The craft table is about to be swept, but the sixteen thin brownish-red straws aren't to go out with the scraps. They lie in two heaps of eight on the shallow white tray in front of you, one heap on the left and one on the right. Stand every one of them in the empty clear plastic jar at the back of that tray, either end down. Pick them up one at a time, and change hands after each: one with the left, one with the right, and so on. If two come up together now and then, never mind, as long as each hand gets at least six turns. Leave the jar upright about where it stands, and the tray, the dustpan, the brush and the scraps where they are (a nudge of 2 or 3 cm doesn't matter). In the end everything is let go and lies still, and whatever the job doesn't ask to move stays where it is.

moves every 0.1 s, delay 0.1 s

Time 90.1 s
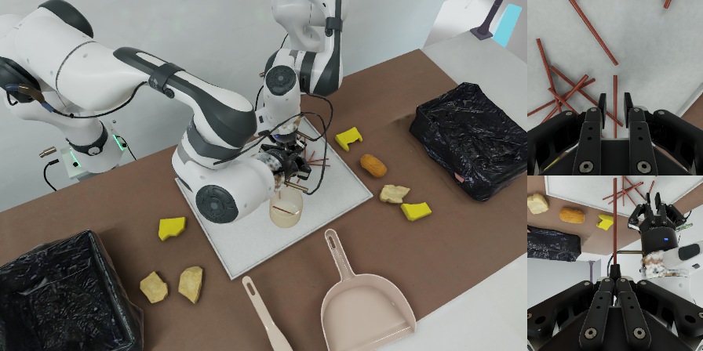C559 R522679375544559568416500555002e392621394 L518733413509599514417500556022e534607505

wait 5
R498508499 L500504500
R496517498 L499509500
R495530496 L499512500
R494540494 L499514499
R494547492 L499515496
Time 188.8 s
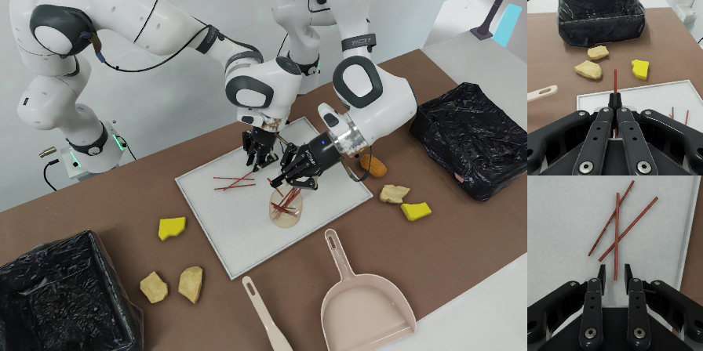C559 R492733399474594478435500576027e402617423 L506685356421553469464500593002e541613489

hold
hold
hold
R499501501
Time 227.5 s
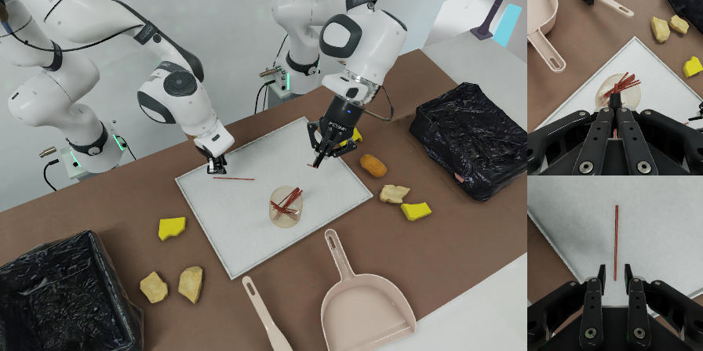C559 R471727393518598503498503400027e366604432 L530685367459575447410475535002e540605514

R494518498497503500500 L453482456476521491499
R499510497497502500500 L454485460480516493499
R502504497497502500500 L463485468486510496499
R503501496497502499500 L470486475490507497499
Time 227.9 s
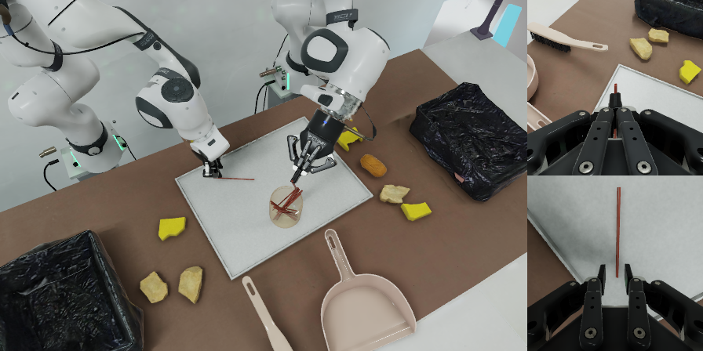C559 R468732394517599502497503400027e367604432 L516684356453566441419494558002e538607506

R503501497497502499500 L482485484494504499499
R503501497497502499500 L491483491495502500499
R502501498498502499500 L496483495496500500499
R501502499 L498483498496500501499
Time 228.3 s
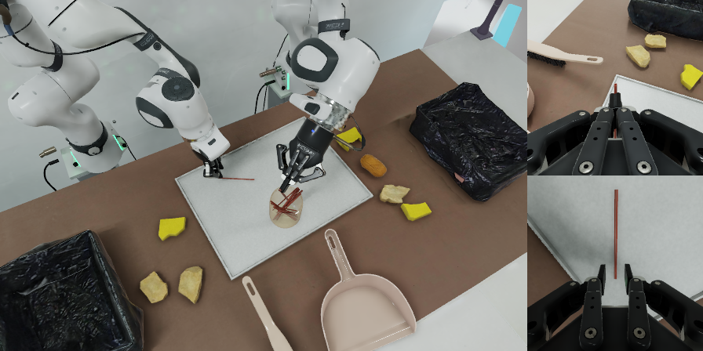C559 R468732394517598500496501400027e367604432 L511684351452564440422499562002e537608501

L497483499497500501499
L497483500497500501499
L497485500
L498489502
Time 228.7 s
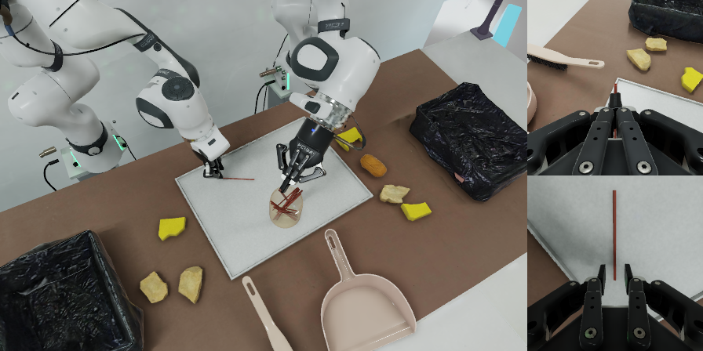C559 R468733393518598499495500400027e368604431 L511682350451563439422499562002e537608501

L499493504
L501496505
L502498505
L502500505
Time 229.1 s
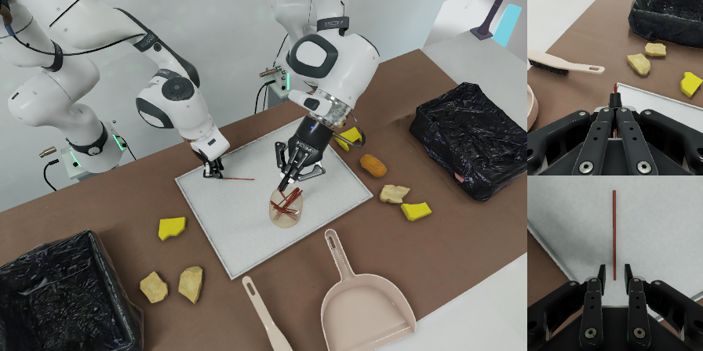C559 R468733393518598499495500400027e368604431 L510680349451562438422500562001e537608501

L501502505
L500503505
L499503504
L499502503
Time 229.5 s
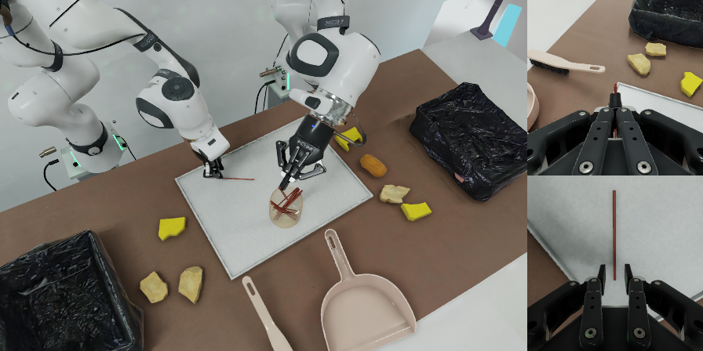C559 R468733393518598499495500400027e368604431 L511680350451562438421500562001e537608502

hold
hold
hold
hold
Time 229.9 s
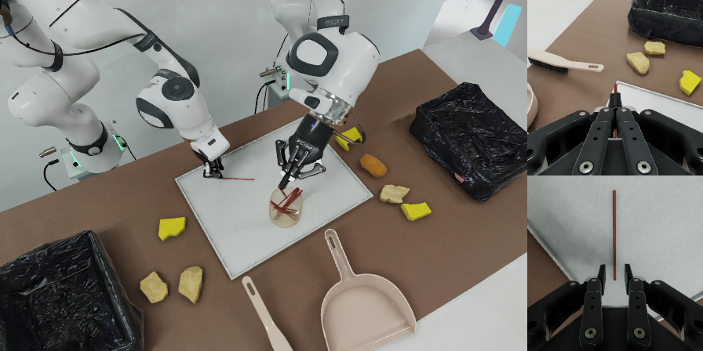C559 R468733393518598499495500400027e368604431 L511680351451562439422500562001e537608502

R500504500 L501508501
R500509499 L503516502501500499499
R500512499 L505528504502500498499
R500515499 L507536505502500498499
R501514499 L508541503
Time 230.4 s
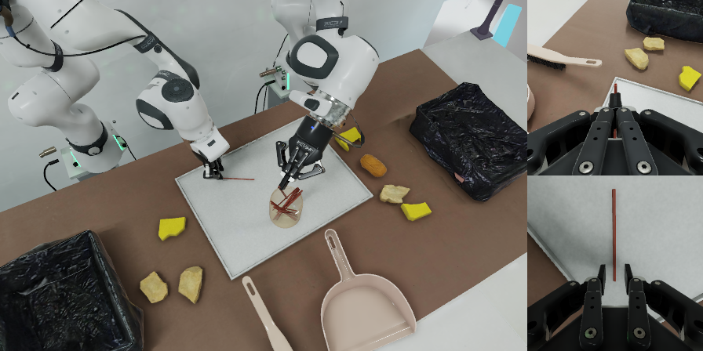C559 R468735393518598499495500400027e369604431 L511685353451563440422499563001e537608502

R501512499 L509545501
R501509499 L509545499
R501506499 L509542497
R500504499 L508533495
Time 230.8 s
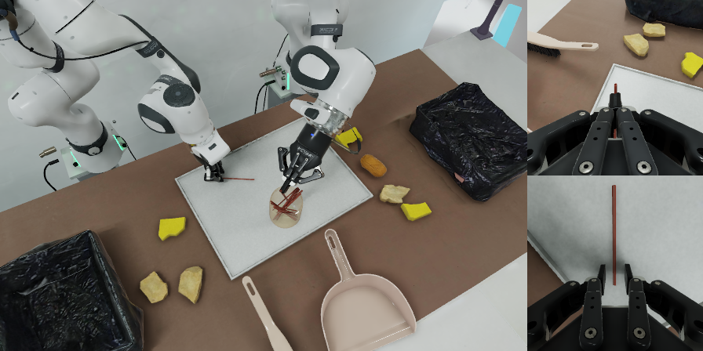C559 R468738393518598499495500400027e371604429 L512695356451563440422499563001e537608501

R500503499 L508527493
R500503499 L507523493
R500503499 L506521493
R500503499 L506518493
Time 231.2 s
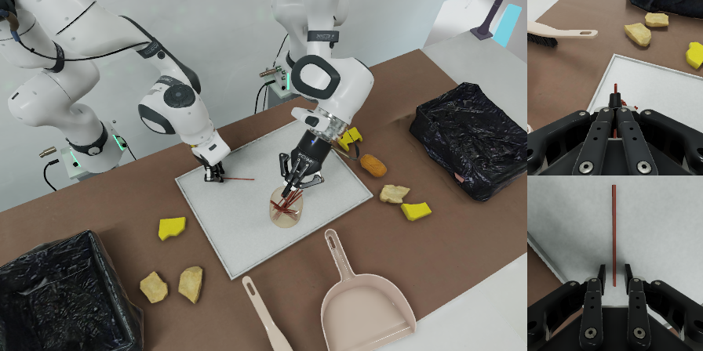C559 R469738393518598499495500400027e371605429 L514703357451563440422500563001e536609498

R500503499 L505516492
R500503499 L505515492
R500503499 L505516492
R500502499 L504515492
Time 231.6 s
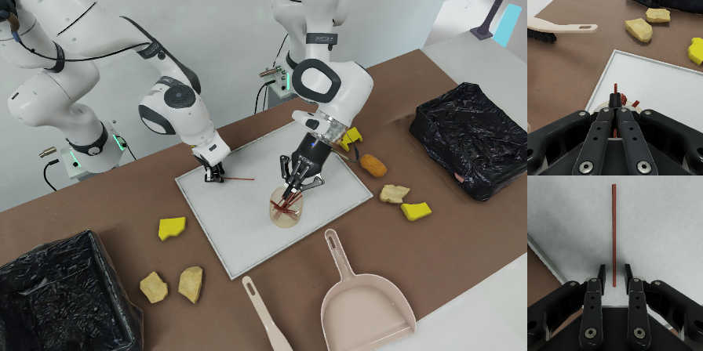C559 R469739393518598499496500400027e372605429 L514705358451563440422500563001e536610497

R500502499 L504514492
L504513492
R500501500 L504511492
R500502500 L504509492
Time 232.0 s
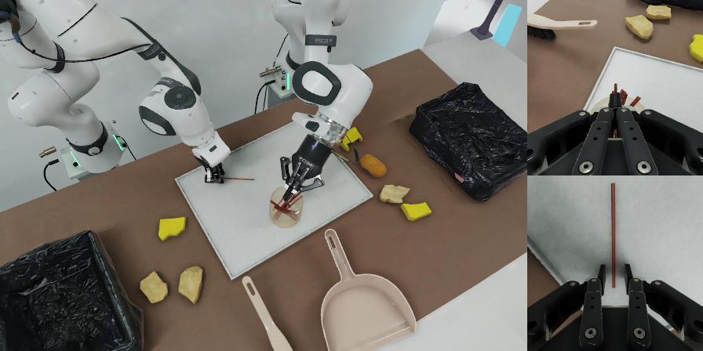C559 R469739393518598499495500400027e372605428 L514707358451563440422500563001e536610496

L503508491
L503507491
L503507491
L503507491
L502506491
L501504491
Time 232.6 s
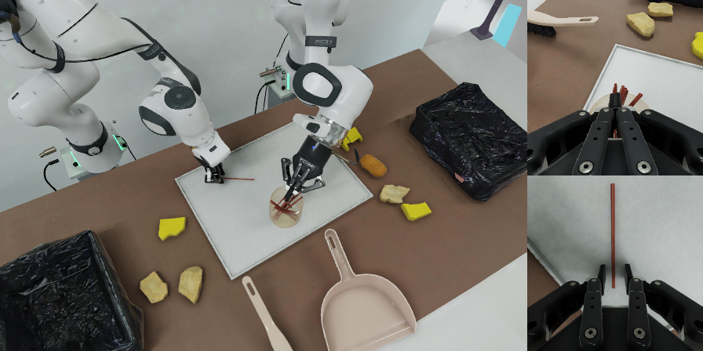C559 R469739393518598499495500400027e372605428 L515709358452564440422500563001e536610495

L500501492
L499499494
L499498497
L500498499
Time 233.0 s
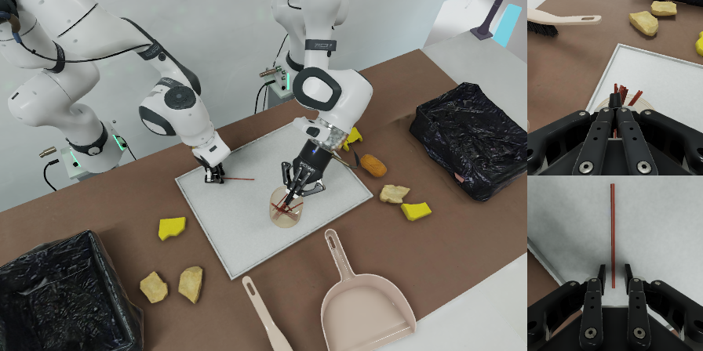C559 R469739393518598499495500400027e372605428 L515710356452564440422500562001e536611493

hold
hold
hold
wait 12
R500502501500500501473 L500500502501500500525
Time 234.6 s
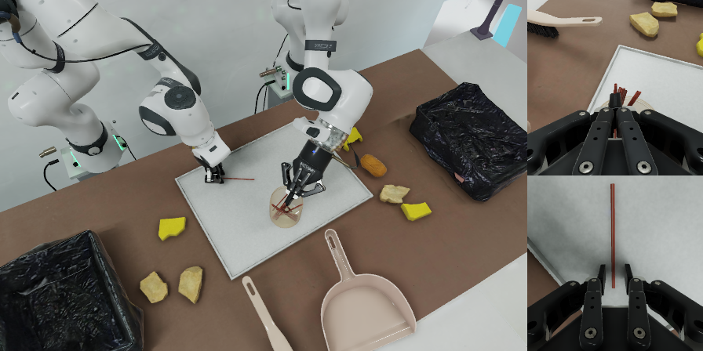C559 R469739393518598499495500400027e372605428 L515709355452564440422500562001e536611493

R500502501500500501473 L500500502501500500525
R500502501500500501473 L500500502501500500523
R499501503501500501490 L500500502501500500511
R499501503
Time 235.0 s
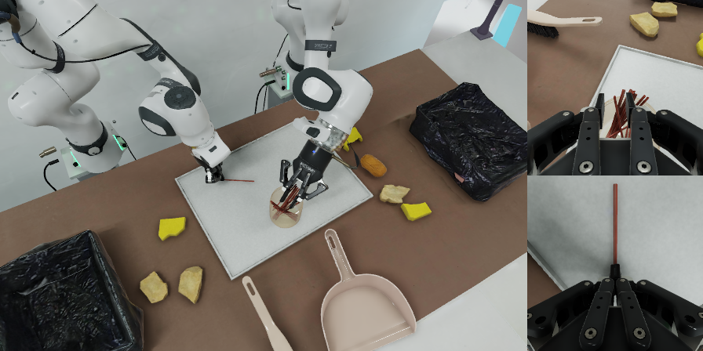C559 R469739392518598498495499400002e372605428 L515709355452564440422500562026e536611493

R499501503
R499501503
R499501503
R499501503
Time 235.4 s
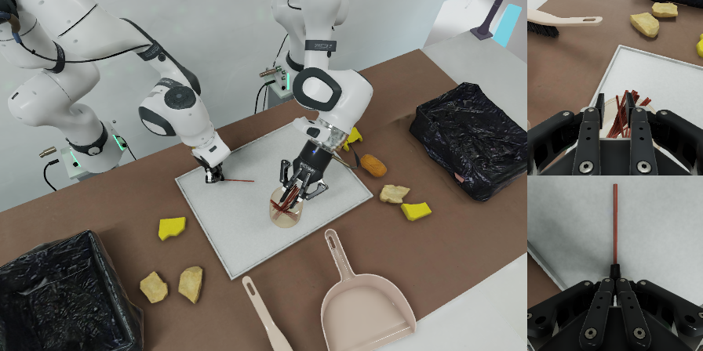C559 R469739392518598498495499400002e372605428 L515709355452564440421499562026e536611493

R499501503
R499501503
R499501503 L502491505501501499500
R499501503 L505482509502501499500
